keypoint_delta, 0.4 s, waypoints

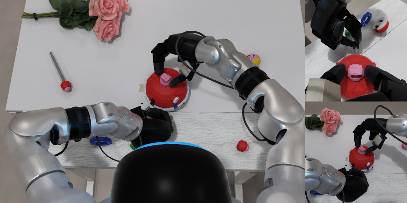R -13 726 332, -47 71 -52, -75 -1 66, 29, tips -10 58 127, -14 95 124, -48 36 55. L -72 800 261, -23 65 72, 52 71 -48, 16, tips 17 73 123, 17 95 127, 51 47 52. Camera 845, -6 93 35, 100 6 0

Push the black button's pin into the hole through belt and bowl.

R499500500504500497497500504t500501500i500500500 L501500500491490507507512493i500500500
